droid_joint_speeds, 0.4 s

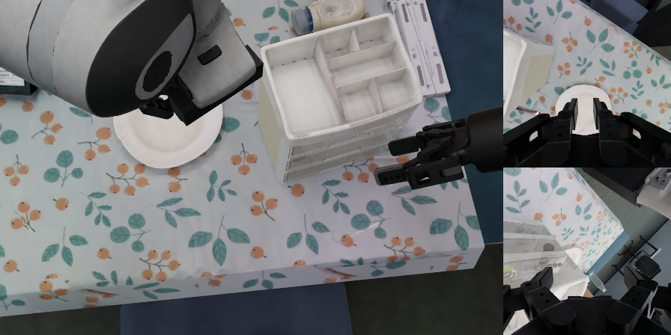R joints -3 -18 -28 -153 41 103 45, 332 -251 247, 3 82 -57, -66 45 61, 85. L joints -20 -15 -11 -132 -2 118 70, 395 3 309, 1 2 -100, -57 82 1, 20. Camera 109 -60 858, 34 -1 -94, -4 -100 0

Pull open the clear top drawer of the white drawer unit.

[-0.06, 0.35, -0.19, -0.06, 0.45, -0.25, -0.07, 0.00, -0.08, 0.36, -0.10, 0.39, 0.07, -0.03, 0.16, 0.76]
